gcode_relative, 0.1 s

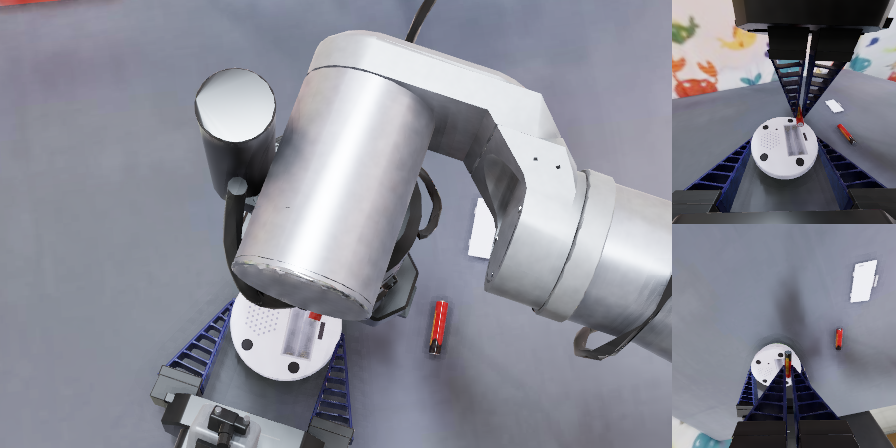R 379 -45 72, -2 6 -100, -58 -81 -3, 9. L 366 -10 40, 80 -55 -24, -56 -83 1, 88. Camera 309 -40 754, 17 -4 -98, -28 -96 -1

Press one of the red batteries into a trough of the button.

T1 G91 G1 X-4.7 Y3.7 Z-1.6 A-0.1 B0.0 C1.3 S3.6
T2 G91 G1 X0.0 Y0.0 Z0.0 A0.0 B0.0 C0.0 S75.0
